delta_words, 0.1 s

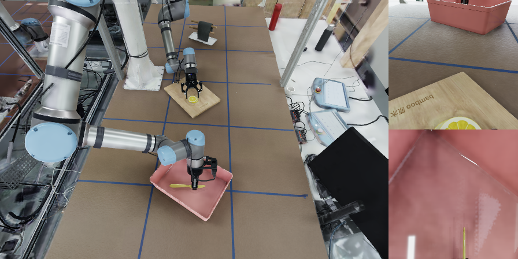R 0 967 332, -1 94 -35, -4 -35 -94, 3. L -14 959 930, 8 55 -83, -100 -1 -10, 73. Camera 996, 0 82 57, 100 0 0

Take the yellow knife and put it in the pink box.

R right 0 close 1 L right 0 tipaway 0 close 4
